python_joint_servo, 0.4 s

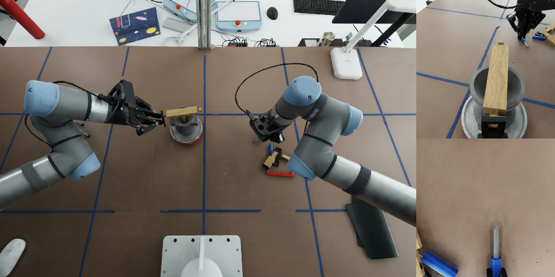R joints 39 -63 87 -76 115 -59, 492 -260 15, 0 1 -100, 87 49 0, 12. L joints -41 -115 -83 -160 -118 -10, 508 149 141, 19 -66 -73, -96 -27 -1, 23. Camera 227 -15 696, 35 -1 -94, -1 -100 1
right.servo_j([0.677, -1.095, 1.518, -1.332, 2.004, -1.033])
right.gripper.move(0.012)
left.servo_j([-0.711, -2.014, -1.456, -2.792, -2.063, -0.175])
left.gripper.move(0.023)

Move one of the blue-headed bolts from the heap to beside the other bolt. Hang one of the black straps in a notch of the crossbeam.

right.gripper.move(0.000)
left.servo_j([-0.760, -2.086, -1.259, -3.063, -2.212, -0.144])
left.gripper.move(0.000)
